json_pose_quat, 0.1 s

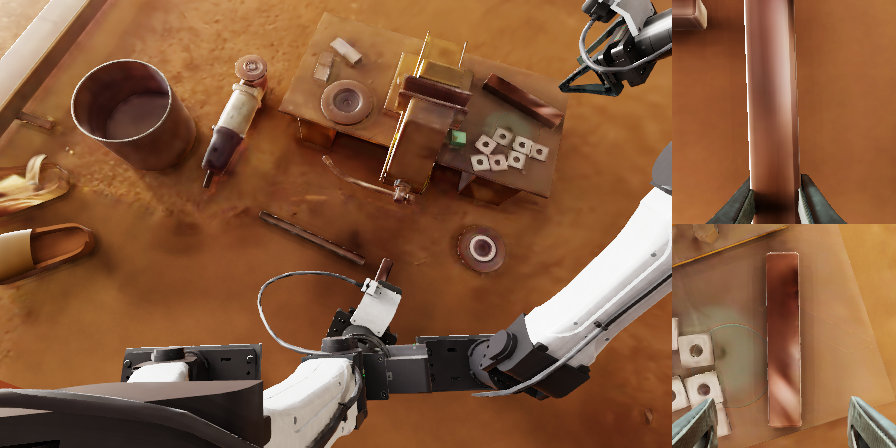R 446 -401 226, 27 34 -90, 78 -63 -1, 65. L 71 -51 44, 37 -22 -90, -44 -90 4, 20. Camera 82 11 650, 27 -2 -96, -4 -100 1
{"right": {"position": [0.446, -0.401, 0.226], "rotation": [0.099, -0.881, -0.418, -0.199], "gripper": 0.065}, "left": {"position": [0.071, -0.051, 0.044], "rotation": [0.069, 0.951, -0.215, 0.210], "gripper": 0.020}}

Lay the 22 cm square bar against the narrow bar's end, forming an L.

{"right": {"gripper": 0.066}, "left": {"position": [0.073, -0.032, 0.021], "rotation": [0.042, 0.952, -0.228, 0.199], "gripper": 0.000}}
